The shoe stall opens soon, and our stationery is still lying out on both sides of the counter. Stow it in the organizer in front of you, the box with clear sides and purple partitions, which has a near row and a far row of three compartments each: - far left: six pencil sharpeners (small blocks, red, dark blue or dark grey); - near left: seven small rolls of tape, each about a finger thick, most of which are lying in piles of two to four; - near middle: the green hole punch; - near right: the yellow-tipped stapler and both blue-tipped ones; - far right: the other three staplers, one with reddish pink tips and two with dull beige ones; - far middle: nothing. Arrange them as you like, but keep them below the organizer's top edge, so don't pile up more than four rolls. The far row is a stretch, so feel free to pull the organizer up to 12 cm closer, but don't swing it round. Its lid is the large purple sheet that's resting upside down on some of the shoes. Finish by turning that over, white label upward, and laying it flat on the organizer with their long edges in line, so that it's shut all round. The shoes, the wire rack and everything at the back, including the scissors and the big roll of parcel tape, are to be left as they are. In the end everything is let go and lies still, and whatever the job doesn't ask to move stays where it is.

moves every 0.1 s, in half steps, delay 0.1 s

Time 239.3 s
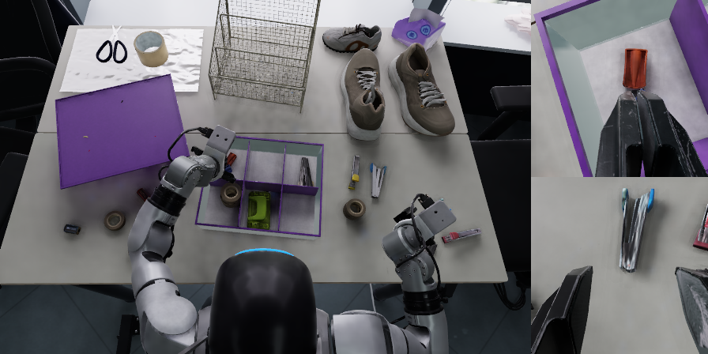C566 R590697309561565546552511415050e569676244 L473701351520581555590507457000e444664291

R573500478492530499500
R573498476492530497500
R552494483496522497500e500500512
R545492486496518497500e498504512
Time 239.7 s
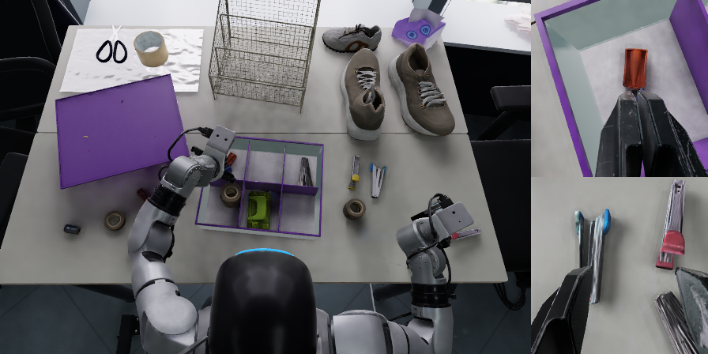C566 R600699306567567533539506408050e570675246 L473701351520581555590507457000e444664291

R545492488497516495500
R546494484497516495500
R539494485497516495500
R534490490499514496500
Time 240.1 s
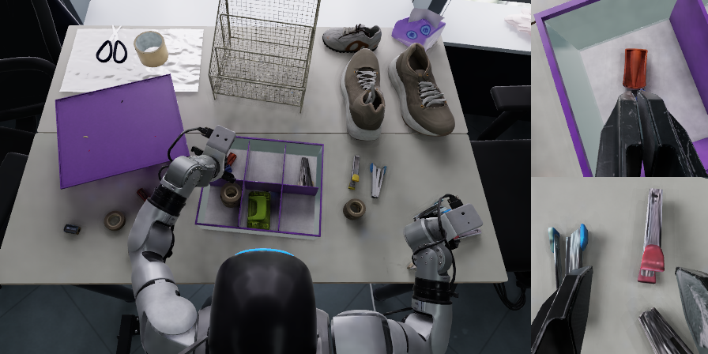C566 R605700304570568524530503405050e570676248 L473701351520581555590507457000e444664291

R532488491499512496500
R530490491499510496500
R530490491499510496500
R528488491499510496500
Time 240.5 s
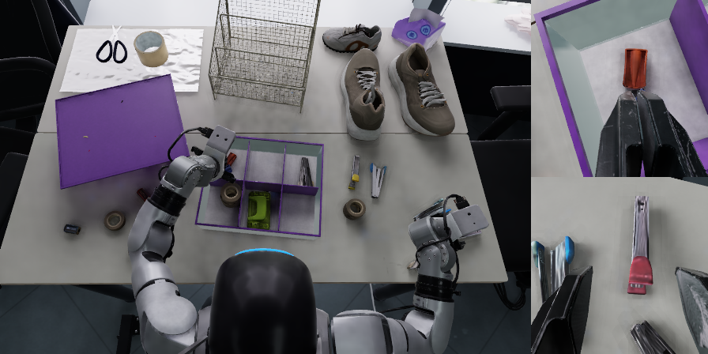C566 R608701303571568520526501404050e570675249 L473701351520581555590507457000e444664291

R521488494501508496500
R517486495501506496500
R515486497
R513486498
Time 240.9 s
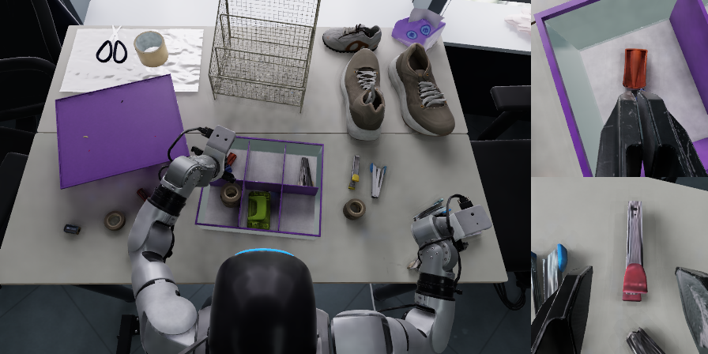C566 R610701302571568518524500403050e570675250 L473701351520581555590507457000e444664291

R513486498
R513486498
R511490498
R507492497
